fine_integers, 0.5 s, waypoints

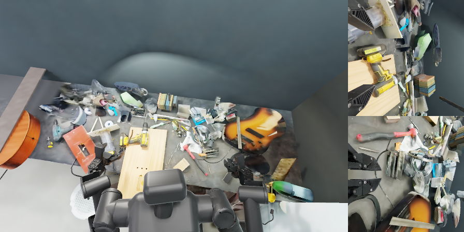R 258 -398 147, 58 18 -79, 28 -96 -2, 18. L 372 325 206, 78 -24 -58, -28 -96 1, 108. Camera 32 -40 1308, 44 -1 -90, -3 -100 0
25841,-39837,14722,-28526,-3926,-9661,1789,37218,32514,20562,26454,-3778,13706,10800

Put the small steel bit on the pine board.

26307,-29650,3204,-31240,-2287,-1282,1802,37218,32514,20562,26454,-3778,13706,10800
